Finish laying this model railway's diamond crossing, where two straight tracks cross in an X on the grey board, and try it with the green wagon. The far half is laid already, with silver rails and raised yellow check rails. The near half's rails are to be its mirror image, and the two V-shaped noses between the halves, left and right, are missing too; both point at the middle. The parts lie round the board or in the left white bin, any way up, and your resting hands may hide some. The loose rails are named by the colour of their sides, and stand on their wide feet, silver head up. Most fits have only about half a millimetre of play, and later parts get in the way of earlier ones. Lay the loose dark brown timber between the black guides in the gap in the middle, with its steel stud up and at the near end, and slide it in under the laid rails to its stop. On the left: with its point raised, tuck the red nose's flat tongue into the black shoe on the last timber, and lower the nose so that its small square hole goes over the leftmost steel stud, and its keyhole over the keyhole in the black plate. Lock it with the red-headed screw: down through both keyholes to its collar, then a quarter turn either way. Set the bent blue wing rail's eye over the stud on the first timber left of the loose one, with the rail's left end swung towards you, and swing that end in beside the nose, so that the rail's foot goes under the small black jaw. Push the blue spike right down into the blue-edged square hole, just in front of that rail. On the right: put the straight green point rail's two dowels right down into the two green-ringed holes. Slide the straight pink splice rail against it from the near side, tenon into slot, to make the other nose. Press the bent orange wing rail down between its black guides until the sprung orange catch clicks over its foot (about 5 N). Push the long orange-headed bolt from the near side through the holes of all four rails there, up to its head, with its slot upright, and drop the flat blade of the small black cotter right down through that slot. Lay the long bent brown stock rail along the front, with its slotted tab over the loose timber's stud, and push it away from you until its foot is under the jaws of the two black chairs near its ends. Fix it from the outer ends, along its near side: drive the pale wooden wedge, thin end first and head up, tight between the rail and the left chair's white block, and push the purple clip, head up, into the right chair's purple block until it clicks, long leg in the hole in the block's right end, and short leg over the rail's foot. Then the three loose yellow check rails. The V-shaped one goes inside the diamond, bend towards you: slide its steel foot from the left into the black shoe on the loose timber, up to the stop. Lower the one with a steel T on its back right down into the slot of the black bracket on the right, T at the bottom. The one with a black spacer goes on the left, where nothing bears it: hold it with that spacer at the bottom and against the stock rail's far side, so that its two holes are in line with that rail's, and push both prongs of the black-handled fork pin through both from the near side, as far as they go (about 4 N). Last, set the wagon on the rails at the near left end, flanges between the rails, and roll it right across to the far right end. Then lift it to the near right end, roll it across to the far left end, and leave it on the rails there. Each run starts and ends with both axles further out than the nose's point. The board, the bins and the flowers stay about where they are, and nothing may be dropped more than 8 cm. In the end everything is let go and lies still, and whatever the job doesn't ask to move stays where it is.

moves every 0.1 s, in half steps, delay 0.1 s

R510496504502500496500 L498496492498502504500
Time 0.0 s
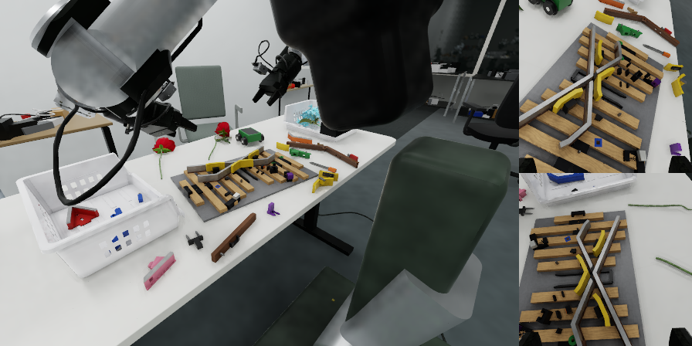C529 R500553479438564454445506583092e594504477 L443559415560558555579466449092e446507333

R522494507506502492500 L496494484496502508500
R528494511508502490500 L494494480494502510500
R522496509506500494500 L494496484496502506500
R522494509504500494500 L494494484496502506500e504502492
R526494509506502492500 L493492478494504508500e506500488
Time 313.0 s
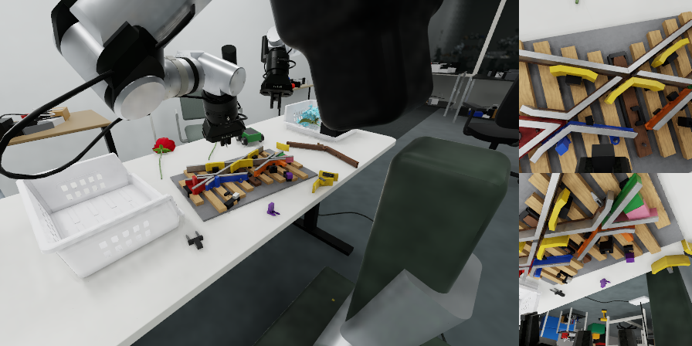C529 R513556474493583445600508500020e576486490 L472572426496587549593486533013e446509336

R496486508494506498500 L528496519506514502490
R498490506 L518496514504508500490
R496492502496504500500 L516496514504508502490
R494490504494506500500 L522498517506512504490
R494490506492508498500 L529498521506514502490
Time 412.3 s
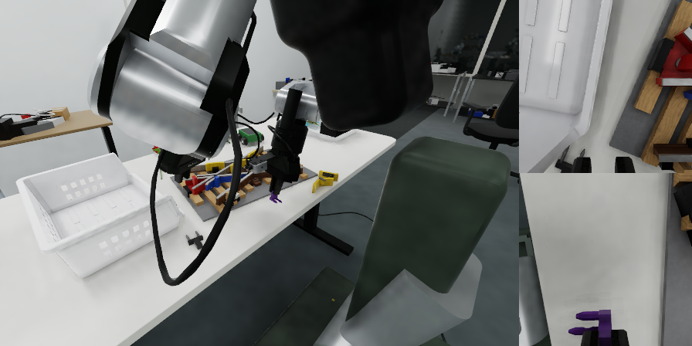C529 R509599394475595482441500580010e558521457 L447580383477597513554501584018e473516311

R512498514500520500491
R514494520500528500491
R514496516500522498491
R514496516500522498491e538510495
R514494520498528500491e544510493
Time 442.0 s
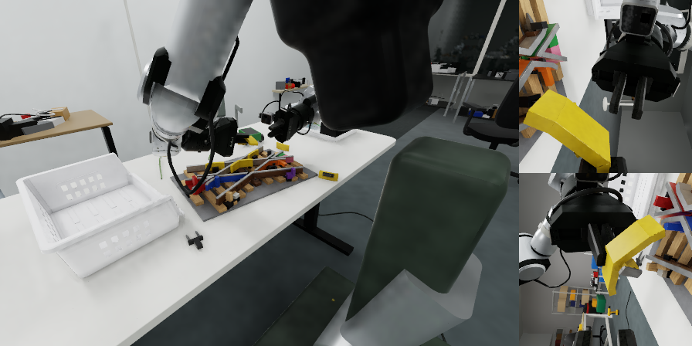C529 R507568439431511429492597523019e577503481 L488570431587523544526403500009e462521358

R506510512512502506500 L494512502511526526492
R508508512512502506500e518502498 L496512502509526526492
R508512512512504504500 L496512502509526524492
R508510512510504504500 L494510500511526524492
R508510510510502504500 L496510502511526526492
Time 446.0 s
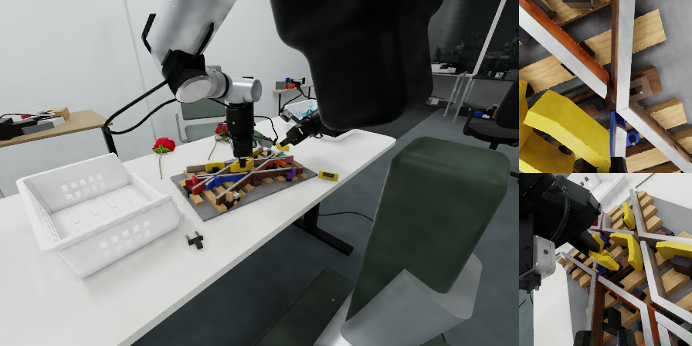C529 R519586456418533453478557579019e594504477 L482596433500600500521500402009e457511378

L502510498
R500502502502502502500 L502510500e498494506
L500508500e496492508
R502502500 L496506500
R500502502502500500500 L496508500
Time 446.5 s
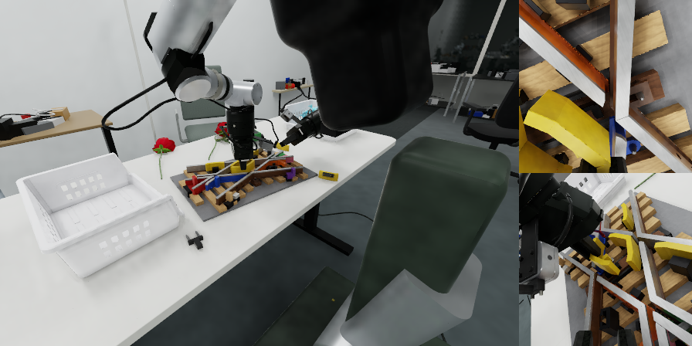C529 R519586456417533454478556580019e594504477 L483598433500600500521500402009e458510379

L498508500
L502506500
L502502498
L500502498
hold
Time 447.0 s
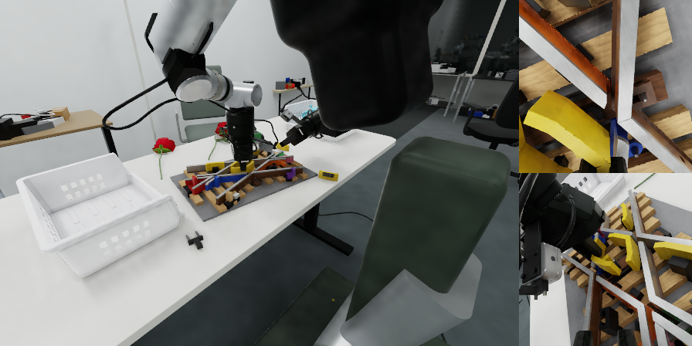C529 R519586456417533454478555580019e594504477 L482599433500600500521500402009e458511379

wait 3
L500502500
L502502500
L504504498
L506504498
L506504500
L506504500
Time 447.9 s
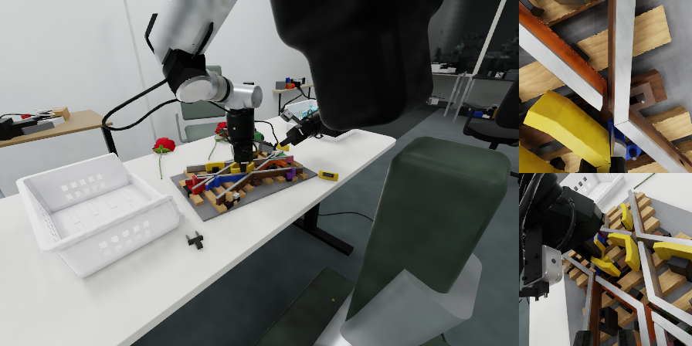C529 R519587457417533455478555581019e594504477 L482600432500600500521500402009e458511379

L506502502
L506500504
L508500504
L510500506
L510500506e500492512
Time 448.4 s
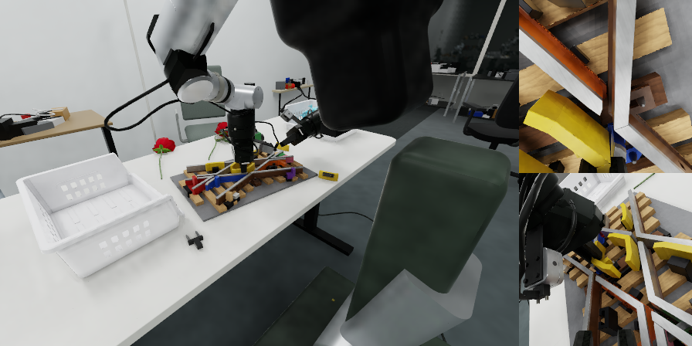C529 R519587457417533455478555581019e594504477 L483600432500600500521500402009e459511379

L500500500
L500500500
hold
hold
L500500500
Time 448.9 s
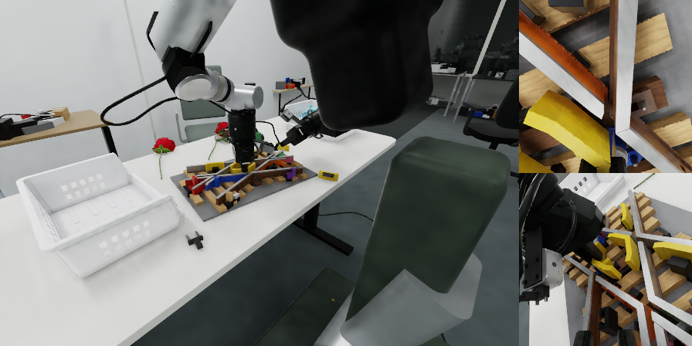C529 R519587457417533455478555581019e594504477 L483600433500600500521500402009e458510380

L498498498
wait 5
L502500502
hold
L504500504
L506500504
L506500504
L506500504
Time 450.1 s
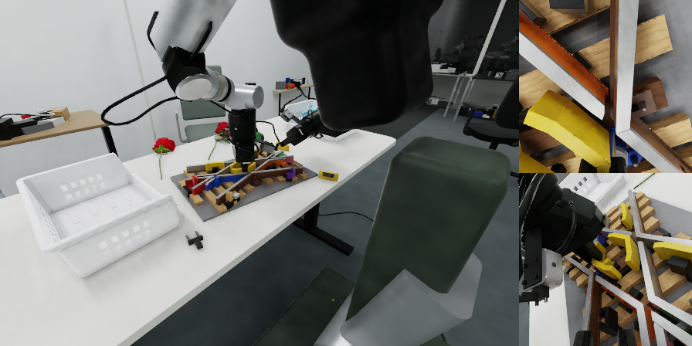C529 R519587457417533455478555581019e594504477 L484600433500600500521500402009e458510380

L506500504
L506500504
L506500506
L506500506
L506500504
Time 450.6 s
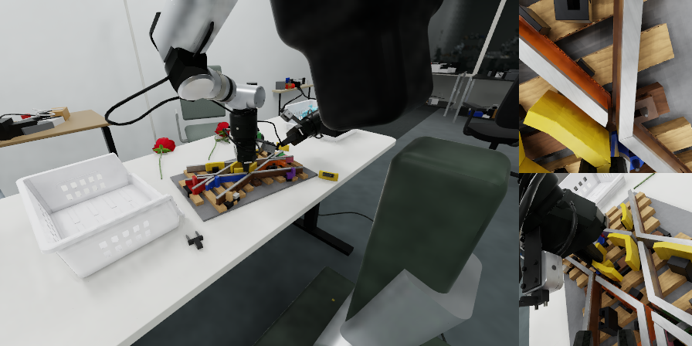C529 R519587457417533455478555581019e594504477 L485600434500600500521500402009e459510381

L504500504
L504500504
L504500504
hold
hold
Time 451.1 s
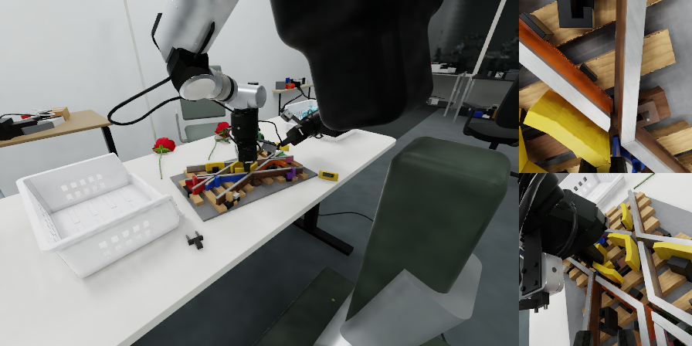C529 R519587457417533455478555581019e594504477 L486600434500600500521500402009e460510382

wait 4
L502500502500500500514
L502500502500500500508
hold
hold
hold
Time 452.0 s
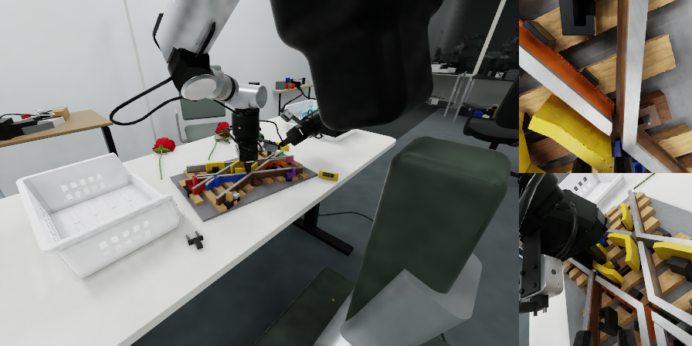C529 R519587457417533455478555581019e594504477 L486600435500600500521500402017e460510382

hold
L496472498
L496444498
L498460502
L498488502
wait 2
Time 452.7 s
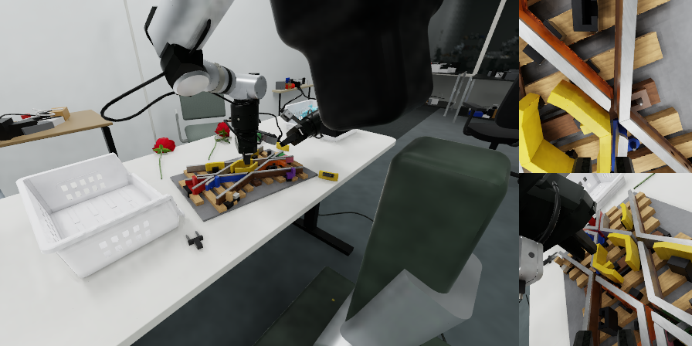C529 R519587457417533455478555581019e594504477 L486593435500600500521500402017e457508381

R500500504504502500506 L496494488
R502500506508506498506 L491490478
R502500508508508498500 L489490474
R502500506504506498500 L491492478
R502502514512512496500 L492492480
R503504526522520491500 L491492478
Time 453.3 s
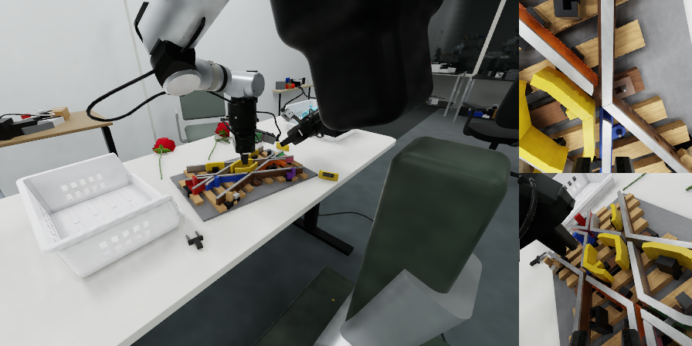C529 R519587459416538462484549586025e598503477 L484591430500600500521500402017e453507378

R506500516512514494500 L494496486
R508500514510512494500 L494496486
R505504524518518490500 L494492482
R504500516512516492500 L494494486
R506502514510516492500 L494494486
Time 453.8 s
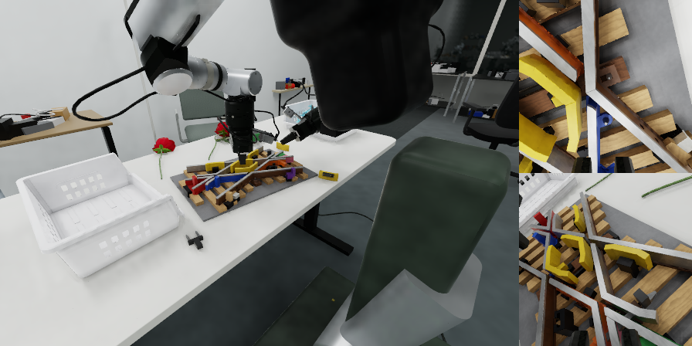C529 R520588465415549482500535594025e606500474 L482589426500600500521500402017e450506375

R505506524516518488500 L494492484
R504502514510516490500 L494494486
R504502512508516490500 L496494486
R504504520510518488500 L494494484
R502502516508516490500 L494496484
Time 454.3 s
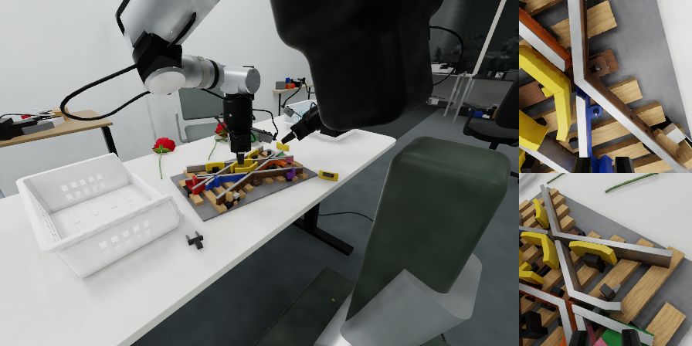C529 R521590471419559501517522596025e614502466 L481587423500600500521500402017e448505372

R502504516506516488500 L494494484
R501504522508518486500 L494492484
R498502520508518488500 L494494486
R500502516504516486500 L494494486
R500502520502516484500 L494494484
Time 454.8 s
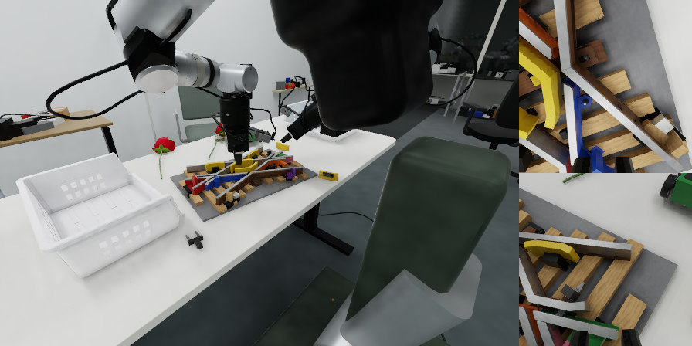C529 R522591478430569517533511594025e618509454 L479585420500600500521500402017e445504369

R497500524504516486500 L494494484
R497502524502516486500e481530470 L496494484
R497502524500516484500e476528481 L494494484
R495500524500514484500 L494494484
R493498526498512484500 L494494484
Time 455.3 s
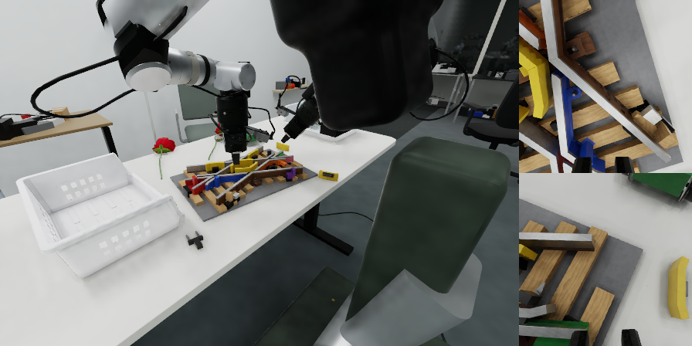C529 R524593484446580527548502588025e614515449 L478584416500600500521500402017e443503365

R493500528496512482500 L494494486
R495500530498512482500 L494494486
R492498518500506492500 L496496490
R492498518496506490500 L496496490
R501504524492508482500 L496494486
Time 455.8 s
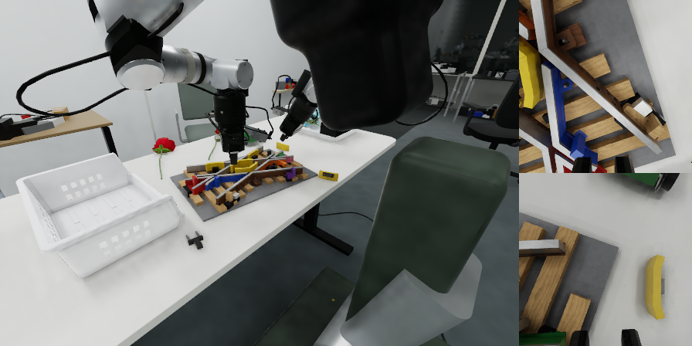C529 R525594490462588529555497583025e607518452 L477582413500600500521500402017e441502363

R493500530492508484500 L494494484
R492498520496506490500 L496496490
R494498518496504490500 L498496492
R498502518490504488500 L498494490
R497500522490504488500 L496496488
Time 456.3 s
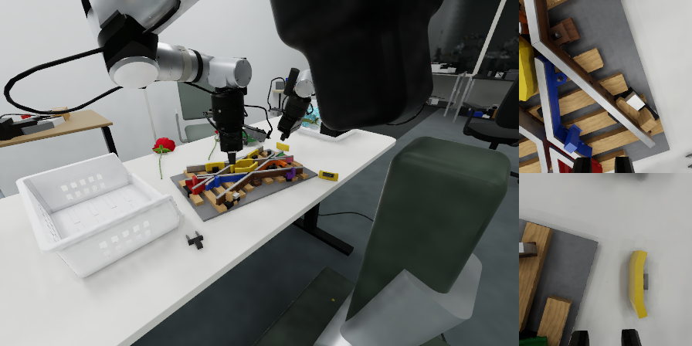C529 R526596495476594524560495580025e599518459 L476581410500600500521500402017e440501360

R497498524494504488500 L496496488
R496498516496502492500 L498498492
R494498512494500494500 L498498492
R498500512492500492500 L498496492
R496500516494502492500 L498496492
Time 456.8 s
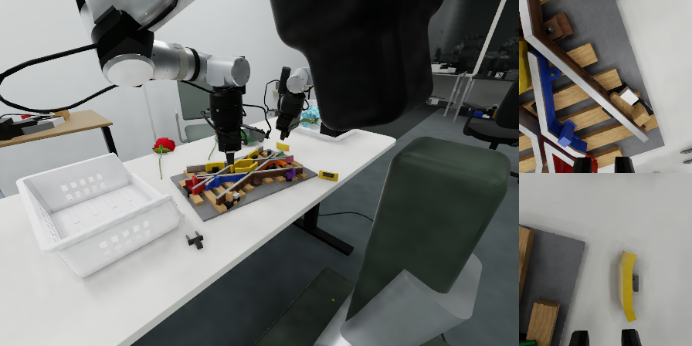C529 R526596499485597517561495579025e592517464 L475580408500600500521500402017e439500358

R496500514494502494500 L498498492
R496500510494500494500 L498498492
R496498510494500494500 L498498494
R496498508494500494500 L500498494
R496500508494500496500 L500498494
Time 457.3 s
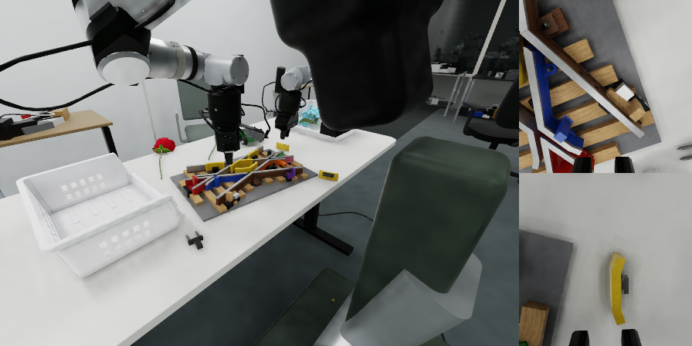C529 R527596502492599512562496579025e586516467 L474579407500600500521500402017e438499357

R494500508494500496500 L500498494
R496500508494500496500 L498498494
R494498506496500496500 L498498494
R496500506494500496500 L500498494
R496500506494500496500 L500498494
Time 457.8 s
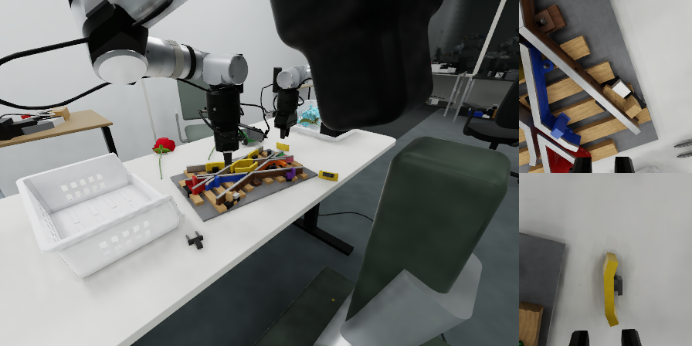C529 R527597504496600506562497579025e582515470 L473579406500600500521500402017e438498356

R496500508494500496500 L500498494
R494500506494500496500 L500498496
R496500506494500496500 L500498496
R496498504 L500498496
R496498502
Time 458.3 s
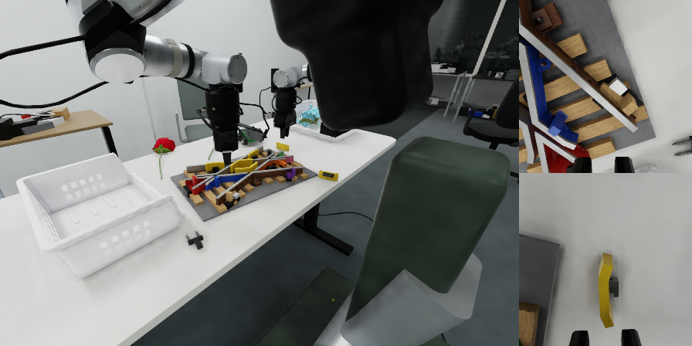C529 R527597505500600501561499579025e577513472 L473578405500600500521500402017e437498355

R496500500
hold
R496498500
R496498500
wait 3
R498512498
R498522498
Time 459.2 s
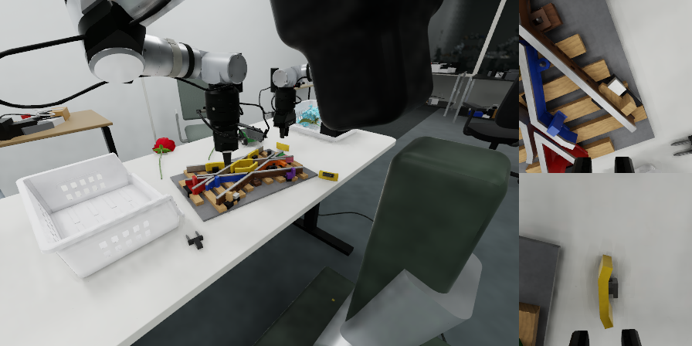C529 R526597506500600501561500579025e576513472 L473578404500600500521500402017e437498355

R502528498
R502528500
R500526500
R500522500
R500516500
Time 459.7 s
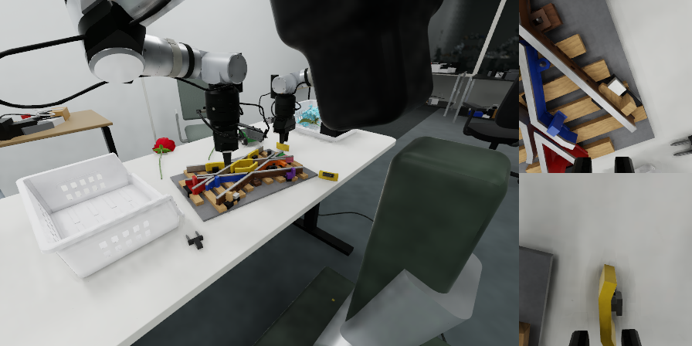C529 R526604505500600500561500579025e573514471 L473578404500600500521500402017e437498355

R500514500
R500514500
R500510500
R502508500
R500504502
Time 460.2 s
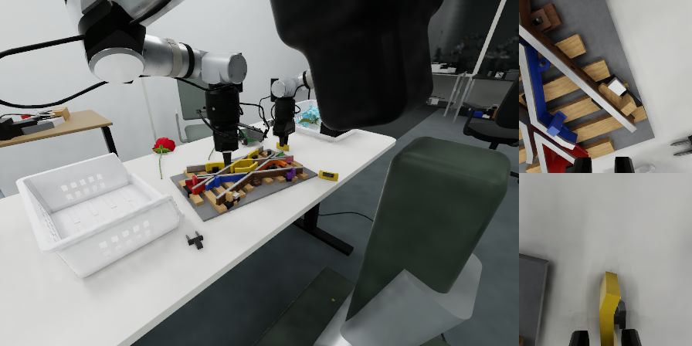C529 R526607505500600500561500579025e571515470 L473578404500600500521500402017e437498355

R502502502
R500502502498500500475
R502502502498500500475
R500500502500500500490
R500500500500500500492
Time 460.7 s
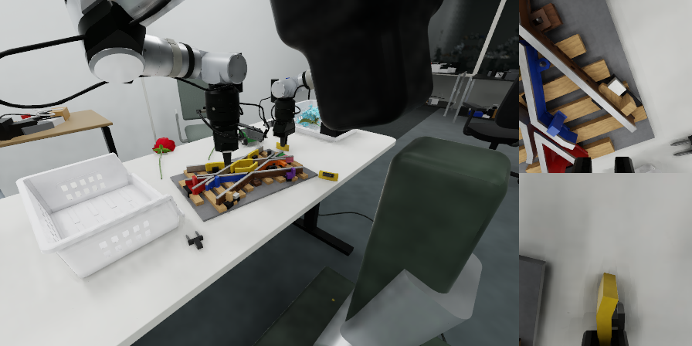C529 R527608505500600499561500579009e570515470 L473578404500600500521500402017e437498355

R500500500500500500492
R500500500500500500492
R500492500
R500482500
R502466502
R504454504
R504470504
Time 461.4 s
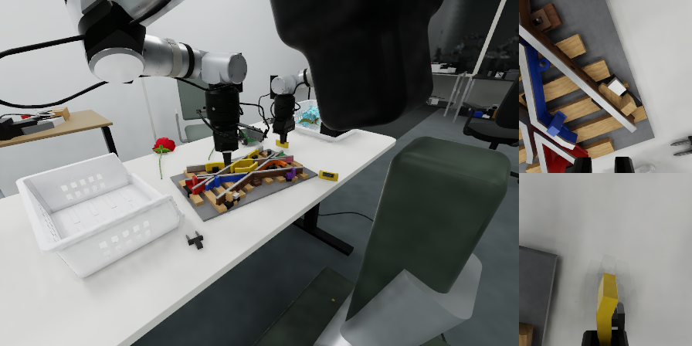C529 R526603505500600499561501579009e572514471 L473578404500600500521500402017e437498355

R504490504
R504500502
hold
hold
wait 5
R498488480500492500492
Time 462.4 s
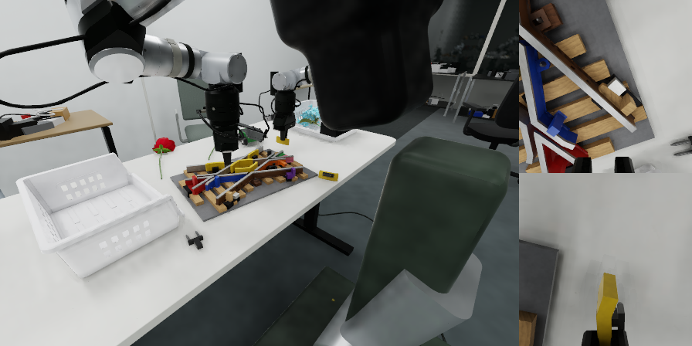C529 R526600506500600500561500579009e575514471 L473578404500600500521500402017e437498355

R493476462500484500492
R493482462500484500492
R497490470500490498492
R499492472500492498492
R497490472500490500492
